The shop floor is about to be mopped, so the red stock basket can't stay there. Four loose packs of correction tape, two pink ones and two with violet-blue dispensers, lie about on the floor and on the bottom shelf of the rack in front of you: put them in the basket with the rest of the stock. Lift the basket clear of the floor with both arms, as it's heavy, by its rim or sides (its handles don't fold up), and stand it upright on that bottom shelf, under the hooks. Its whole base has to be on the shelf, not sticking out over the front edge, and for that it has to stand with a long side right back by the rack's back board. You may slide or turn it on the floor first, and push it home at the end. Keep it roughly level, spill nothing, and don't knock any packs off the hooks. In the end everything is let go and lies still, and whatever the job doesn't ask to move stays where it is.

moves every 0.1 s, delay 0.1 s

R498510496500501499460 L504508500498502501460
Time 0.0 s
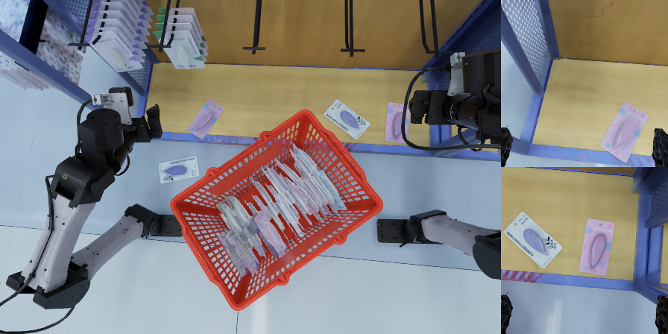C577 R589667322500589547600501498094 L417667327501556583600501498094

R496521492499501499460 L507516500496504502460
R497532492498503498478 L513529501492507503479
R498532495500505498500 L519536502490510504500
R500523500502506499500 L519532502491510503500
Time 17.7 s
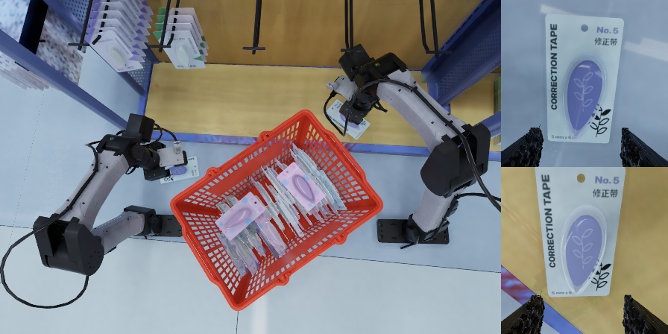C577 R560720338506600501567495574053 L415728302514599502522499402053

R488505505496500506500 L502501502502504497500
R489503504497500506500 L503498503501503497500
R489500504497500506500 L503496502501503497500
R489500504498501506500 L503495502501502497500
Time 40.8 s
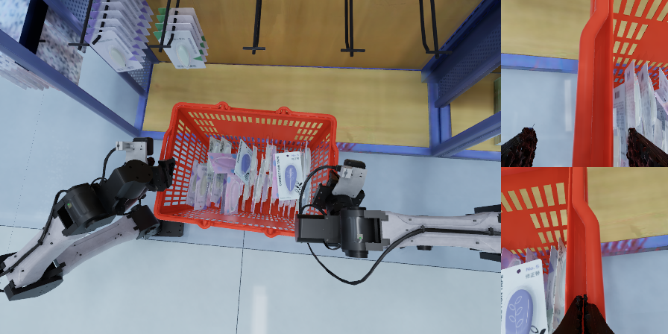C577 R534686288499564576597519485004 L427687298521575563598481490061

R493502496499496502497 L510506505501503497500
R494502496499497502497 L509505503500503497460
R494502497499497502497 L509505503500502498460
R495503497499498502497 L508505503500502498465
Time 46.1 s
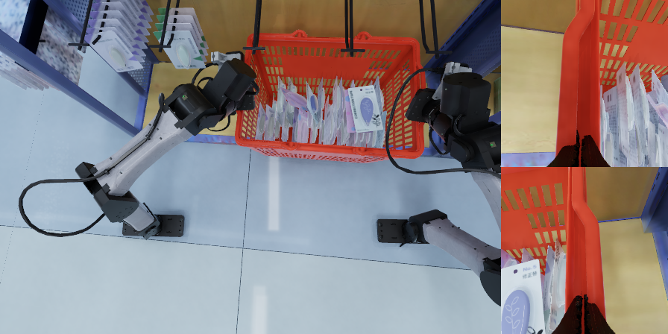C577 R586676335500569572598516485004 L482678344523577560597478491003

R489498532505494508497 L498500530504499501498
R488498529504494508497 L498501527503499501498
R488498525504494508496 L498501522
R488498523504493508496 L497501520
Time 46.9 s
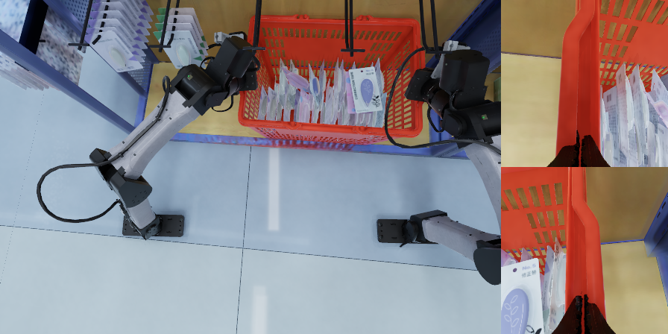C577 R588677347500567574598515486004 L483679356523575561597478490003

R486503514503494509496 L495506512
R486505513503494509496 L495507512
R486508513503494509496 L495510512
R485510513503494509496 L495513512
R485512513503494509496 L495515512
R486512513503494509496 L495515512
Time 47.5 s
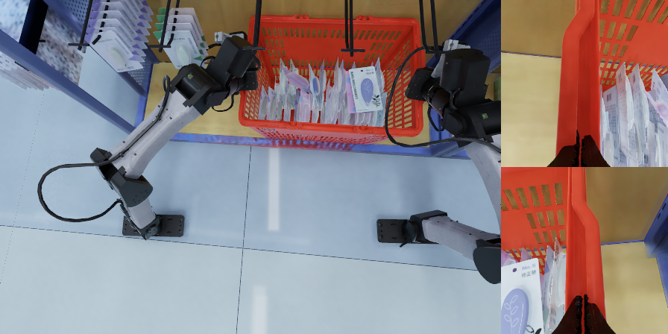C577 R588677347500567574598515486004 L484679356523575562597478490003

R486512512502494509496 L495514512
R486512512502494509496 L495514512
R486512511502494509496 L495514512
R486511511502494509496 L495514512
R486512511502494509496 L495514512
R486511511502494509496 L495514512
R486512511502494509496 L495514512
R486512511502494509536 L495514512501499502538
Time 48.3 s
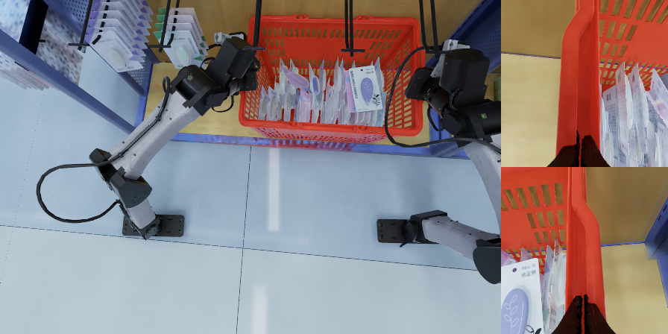C577 R588677347500567574598515487004 L483679356523575562597478490003

R486512511502494509536 L495514512501499502538
R484513509501494510525 L495515509499499502525
R482517503497493510500 L499516501497500502500
R480514499496492510500 L503512495496501501500
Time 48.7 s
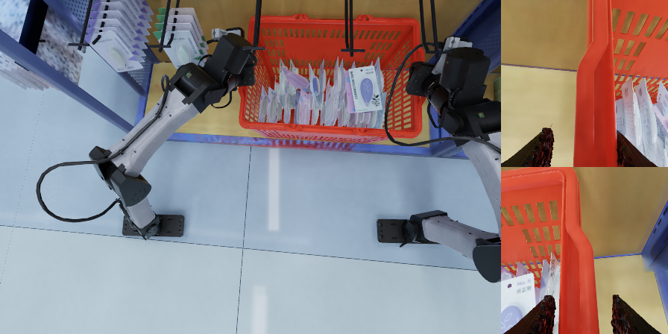C577 R589677351502563578598514485039 L482680360522573565597479491039

R481507498497492510500 L503508494497501500500
R482504496498492509500 L502503495
R487501483498493508500 L501500483
R492499471498494506500 L501497470
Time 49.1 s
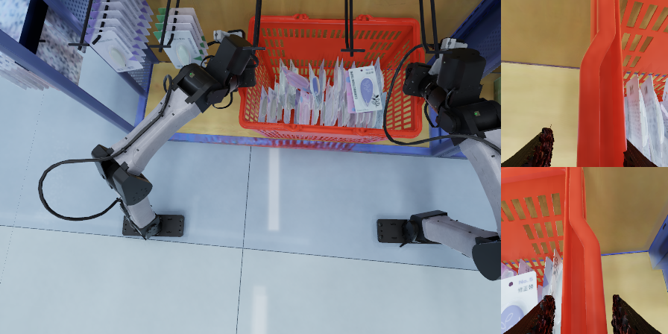C577 R588679351499563577598517487039 L482682360521574564598480491039

R494495457497495505500 L498493457
R494491448496495504500 L495489447497500501500
R493489449496495503500 L492486450497499501500
R494484443495496502500 L485474447498498500500
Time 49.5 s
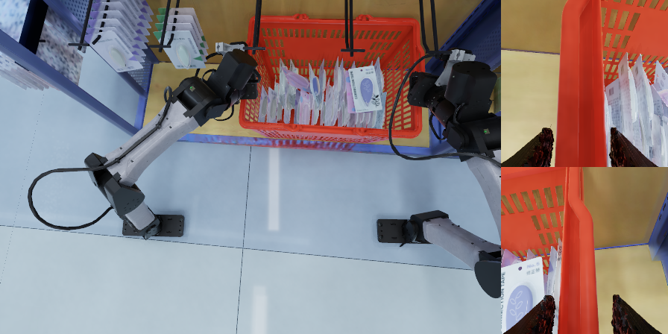C577 R589675343497561579597521488039 L484682350523574563597480488040

R494481437493496501500 L478462444499496500500
R498474437493496500500 L474451444500496500500
R503463440494498500500 L473447447500496500500
R504471456496499500500 L475459465500495500500
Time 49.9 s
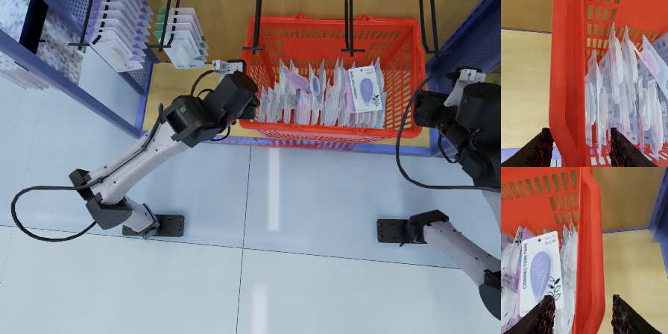C577 R587667328493562578597523491039 L482674335524575562597480487040

R503488469495499499500 L477471480500495500500
R502504479493499498500 L479484489499495501500
R500506484493498498500 L483486492500496501500
R499502487495498499500 L485484493501496499500
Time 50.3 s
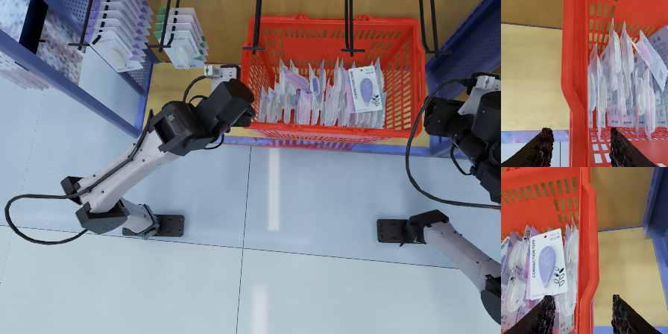C577 R588662322493562578597523490039 L480669330523575562597480488040

R498500488497498499500 L487483494501497499500
R498498491 L489485494501498498500
R499498493 L492487495
R501497495 L495492497
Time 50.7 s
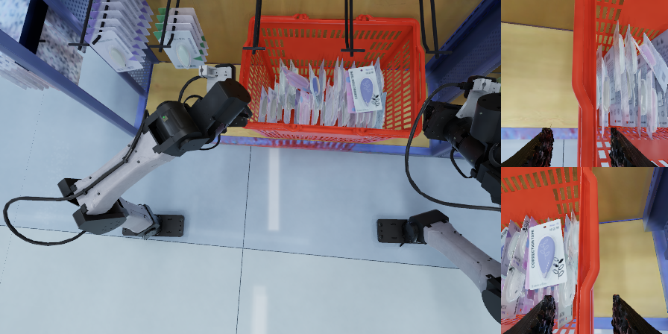C577 R587663320492565576597522491039 L477667329521575563598480490040

R501498497 L499498499
R501498498 L501502500
R500498499 L502503500
L502503501
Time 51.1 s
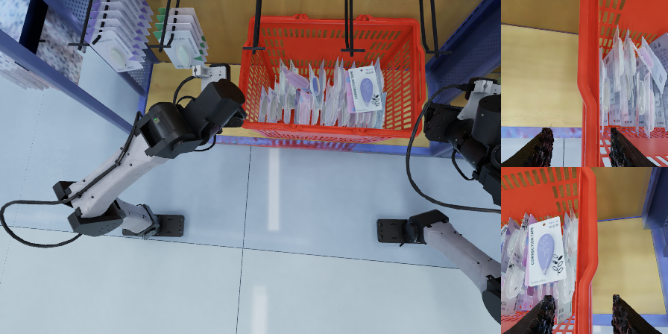C577 R587662319493565576597522491039 L476665328522574563597479491040

L502503501
L502503501
L502503501
L502503501
L502503501
L502503501
L502503500
L502503500
L502503501
L502503500
L502503500
L502503501
L502503501
L502502500
L502502500
L501502500
hold
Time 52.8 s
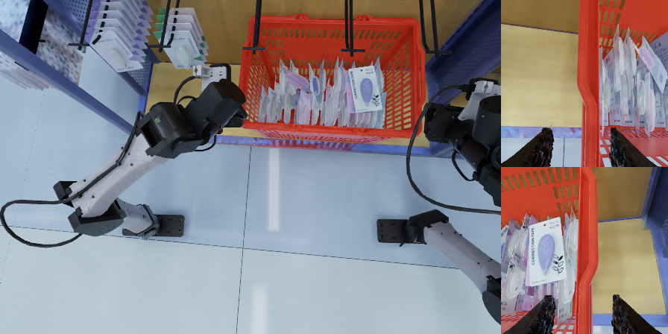C577 R587662319493565576597522491039 L476665328522574563597479491040

hold
hold
hold
hold
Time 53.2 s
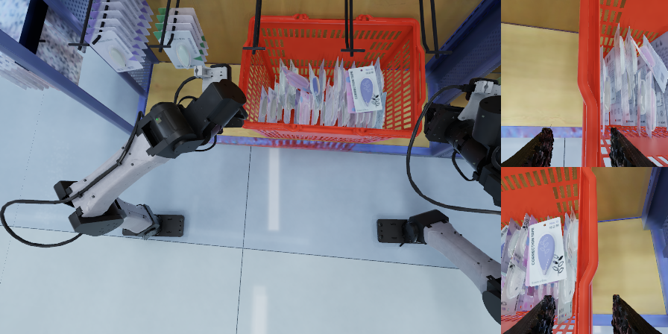C577 R587662319493565576597522491039 L476665328521575563597480491040

hold
hold
hold
hold
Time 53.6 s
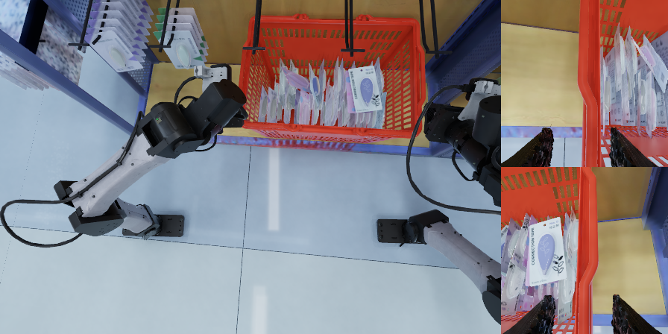C577 R587662319493565576597522491039 L476665328521575563597480491040

done
